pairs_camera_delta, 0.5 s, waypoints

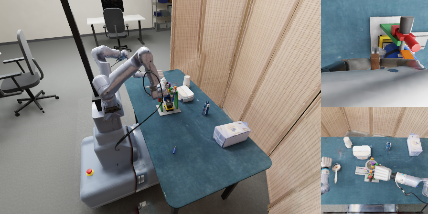R 22 -105 1128, 15 72 68, -25 -64 73, 12, tips -6 111 103, -24 127 132, -28 82 82, -48 88 81, -64 89 70. L -19 -291 1638, -14 35 93, 95 -20 22, 35, tips -16 104 110, -2 134 136, 8 89 66, 27 85 67, 45 85 61. Camera 873, -1 -76 -65

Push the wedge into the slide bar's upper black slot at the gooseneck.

R: position x=+6 y=-1 z=+1 rotation rx=+0.1 ry=+0.0 rz=+0.1 grip=-12 thumb thumb_x=+0 thumb_y=+0 thumb_z=+1 | L: position x=+0 y=-1 z=-1 grip=-2 thumb thumb_x=+0 thumb_y=+0 thumb_z=+0 index index_x=+0 index_y=+0 index_z=+0 ring ring_x=+0 ring_y=+0 ring_z=+0
